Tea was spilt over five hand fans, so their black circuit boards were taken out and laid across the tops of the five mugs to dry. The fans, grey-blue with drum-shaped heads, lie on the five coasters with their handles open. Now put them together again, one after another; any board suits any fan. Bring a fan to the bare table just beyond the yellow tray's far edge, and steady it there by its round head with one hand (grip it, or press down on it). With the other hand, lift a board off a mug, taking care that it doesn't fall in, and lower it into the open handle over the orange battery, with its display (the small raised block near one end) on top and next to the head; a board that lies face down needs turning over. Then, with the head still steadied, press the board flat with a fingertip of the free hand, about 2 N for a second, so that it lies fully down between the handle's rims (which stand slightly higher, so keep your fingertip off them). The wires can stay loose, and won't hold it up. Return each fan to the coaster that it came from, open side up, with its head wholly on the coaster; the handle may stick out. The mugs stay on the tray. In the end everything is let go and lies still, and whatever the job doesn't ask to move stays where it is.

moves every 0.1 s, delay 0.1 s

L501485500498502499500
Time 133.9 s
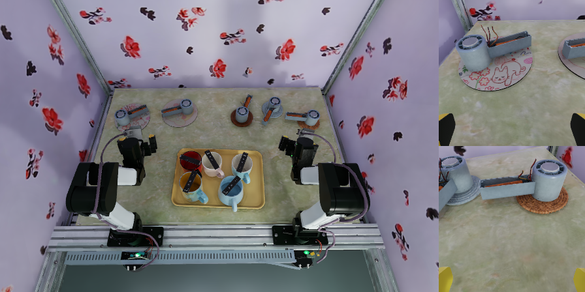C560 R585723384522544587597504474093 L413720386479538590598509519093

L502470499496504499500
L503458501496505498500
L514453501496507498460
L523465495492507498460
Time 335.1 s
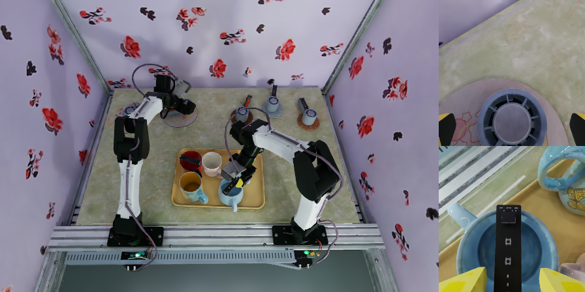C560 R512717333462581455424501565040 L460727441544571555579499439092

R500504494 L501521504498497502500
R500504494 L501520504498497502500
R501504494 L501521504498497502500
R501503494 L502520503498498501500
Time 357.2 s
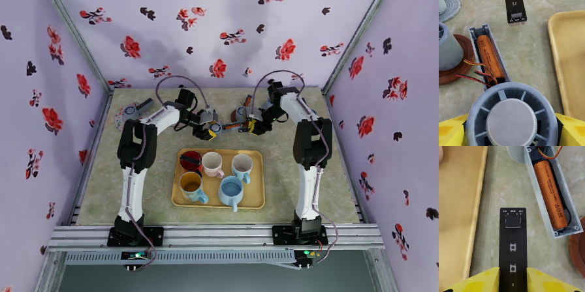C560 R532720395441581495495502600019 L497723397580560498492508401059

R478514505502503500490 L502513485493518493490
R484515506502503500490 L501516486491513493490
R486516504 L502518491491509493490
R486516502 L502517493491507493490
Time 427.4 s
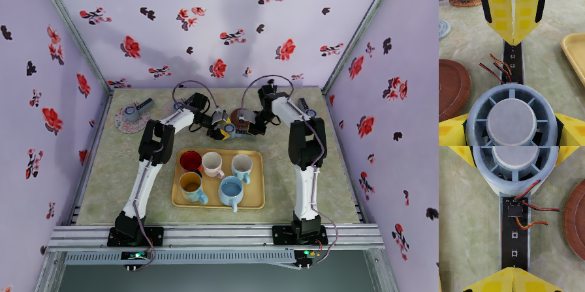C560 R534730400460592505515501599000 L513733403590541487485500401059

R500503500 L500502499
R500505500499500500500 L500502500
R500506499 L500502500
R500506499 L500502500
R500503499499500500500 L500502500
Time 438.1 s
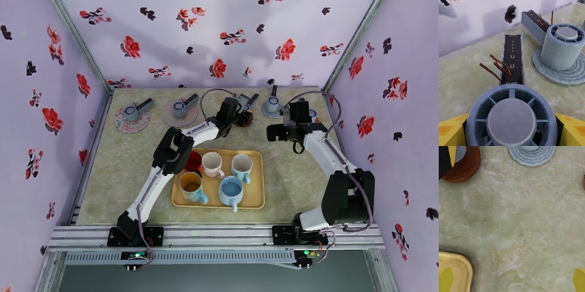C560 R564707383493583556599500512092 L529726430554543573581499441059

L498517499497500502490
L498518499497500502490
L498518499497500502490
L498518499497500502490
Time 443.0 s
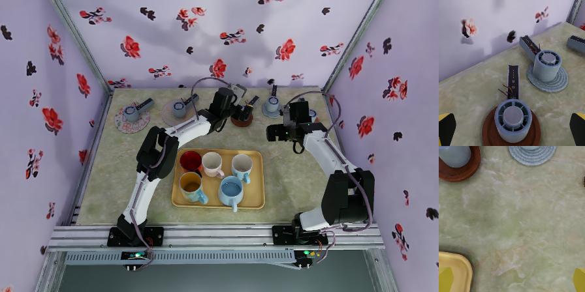C560 R564707383493583555599500512092 L523703422554542573580500441092

L501503499
L501503500
L501502500
L501502500
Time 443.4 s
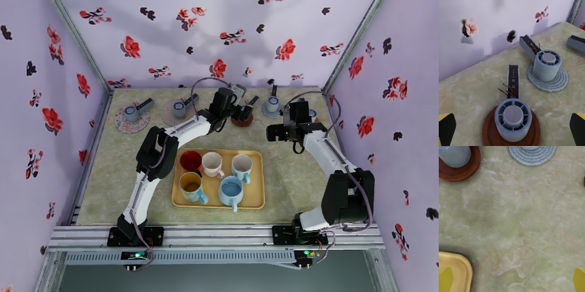C560 R564707383493583555599500512092 L523703422554542573580500441092

L501502500
L501502500
L501502500
hold
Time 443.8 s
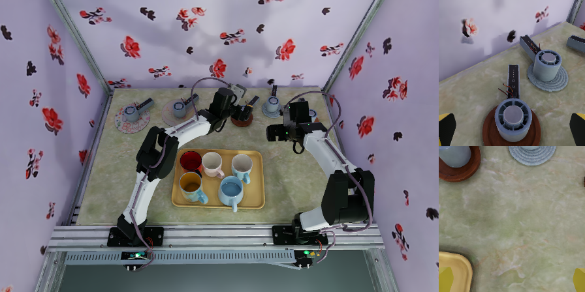C560 R564707383493583555599500512092 L523703422554542573580500441092

hold
hold
hold
hold
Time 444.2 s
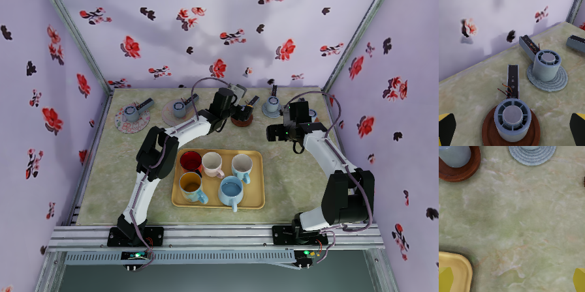C560 R564707383493583555599500512092 L523703422554542573580500441092

hold
hold
hold
hold
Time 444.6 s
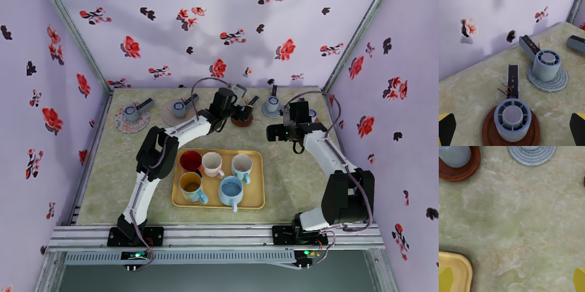C560 R564707383493583555599500512092 L523703422554542573580500441092

done
